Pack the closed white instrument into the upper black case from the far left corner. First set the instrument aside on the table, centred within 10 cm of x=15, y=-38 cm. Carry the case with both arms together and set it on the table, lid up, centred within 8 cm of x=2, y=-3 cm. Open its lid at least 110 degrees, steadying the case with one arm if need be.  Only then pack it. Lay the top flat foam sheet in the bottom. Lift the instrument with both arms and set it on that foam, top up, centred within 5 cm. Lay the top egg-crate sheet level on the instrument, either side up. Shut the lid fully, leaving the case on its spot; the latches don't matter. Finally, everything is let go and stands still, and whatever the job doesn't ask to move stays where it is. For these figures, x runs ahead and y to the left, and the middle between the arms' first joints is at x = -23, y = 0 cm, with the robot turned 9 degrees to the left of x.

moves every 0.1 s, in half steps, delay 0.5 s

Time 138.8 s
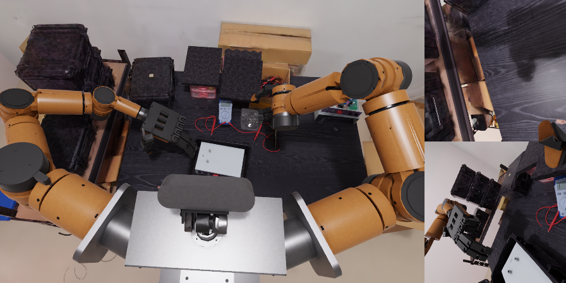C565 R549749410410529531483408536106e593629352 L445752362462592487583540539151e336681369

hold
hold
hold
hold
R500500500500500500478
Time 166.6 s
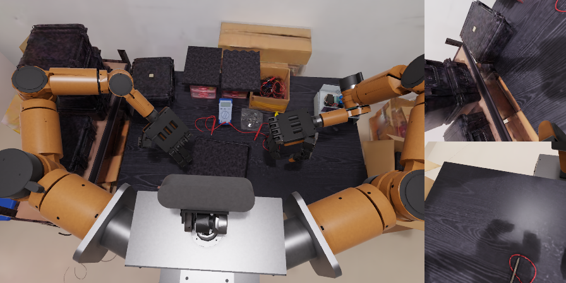C565 R570738345515591461583467455039e638632358 L444742361451578538586550509151e357665377

L506490470514548480500e490508497
L506488470512544481500e492506498
L505488471508538484500e494506499
L505490476506530487500e496506500
L503494481505522491500e496504498
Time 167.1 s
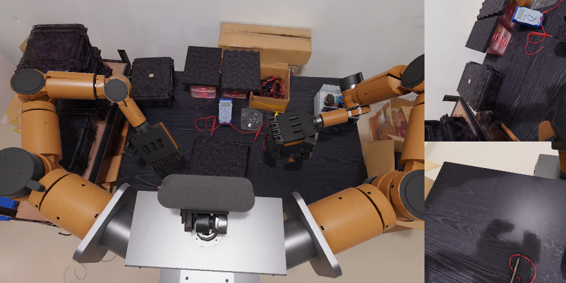C565 R570738345515591461583467455039e638632358 L444740356494574567588536468151e354667377

L502496487503512495500e496502498
L500498496e498500499
hold
hold
hold
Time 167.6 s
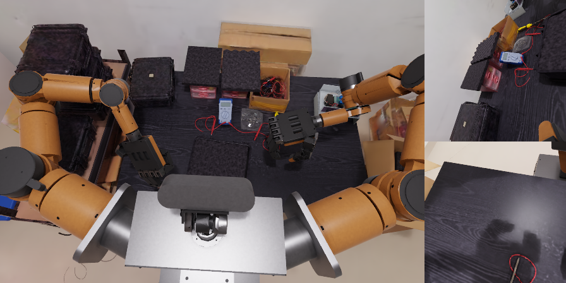C565 R570738345515591461583467455039e638632358 L446737349530566569576527441151e353669376

hold
L502504496501504498500e500504500
L506512487501512494500e502512501
L511522474504524488500e504524500
L514528460504532484500e506534501
L518530446504538479500e507540499
L519530436503544477500e508546497
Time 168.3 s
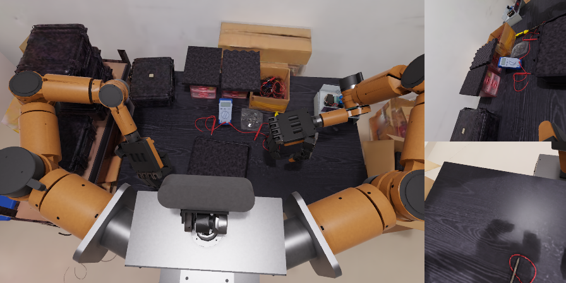C565 R570738345515591461583467455039e638632358 L446737347534565568575526439151e352670376

L515526425502544474500e507548495
L513520421500542473500e504548493
L508514426497538474500e504544493
L506510434497532476500e502538492
L502506447497524483500e504530493
